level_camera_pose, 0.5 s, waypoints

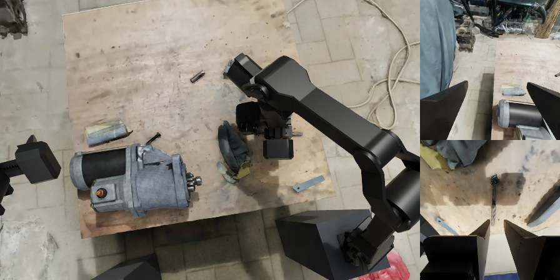R 171 697 203, 28 96 0, 2 -1 100, 20. L -340 506 106, -21 65 73, 97 2 26, 86. Camera 774, 1 97 23, 100 -1 0
R543674301528596500502499600020 L415626277479565573597502526086

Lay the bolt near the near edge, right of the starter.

R540666301527596500502500600022
